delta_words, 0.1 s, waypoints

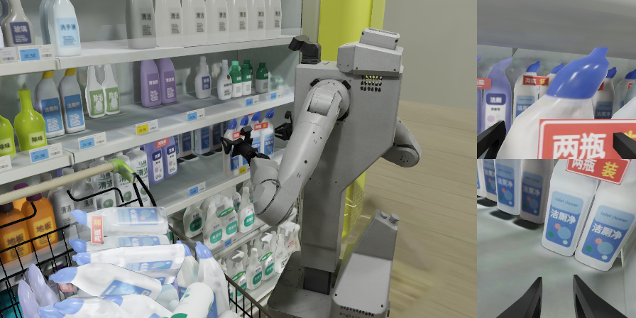R 183 604 2051, -92 18 36, 33 -18 93, 27. L -38 531 1738, -63 -34 70, 76 -7 65, 79. Camera 1031, 0 34 94, 100 0 0

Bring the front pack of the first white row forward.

R right 0 tipright 1 close 1 L right 0 tipaway 0 open 5
